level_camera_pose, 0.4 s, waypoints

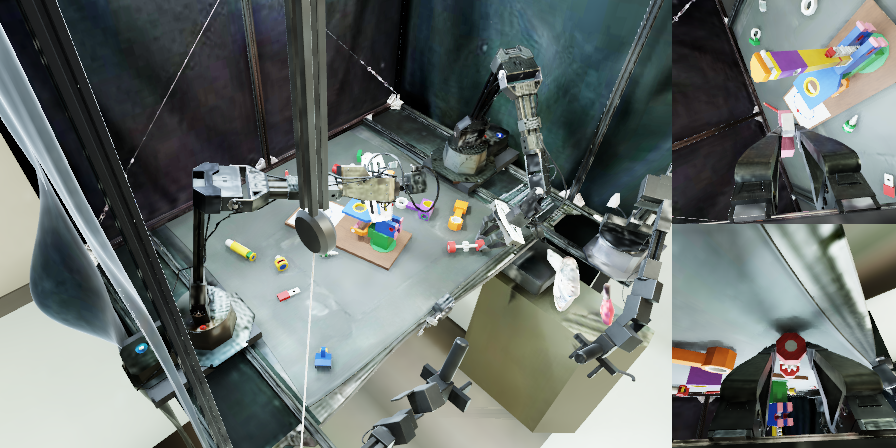R 397 994 914, -50 87 -4, 6 -1 -100, 29. L 68 774 899, -9 64 76, 16 77 -62, 11. Camera 1017, 0 71 71, 100 0 0
R599748479450587496506499400029 L517693475491564576516577438011

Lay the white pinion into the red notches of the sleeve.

R592736478448585495516504401000 L522694471506564577537570439000
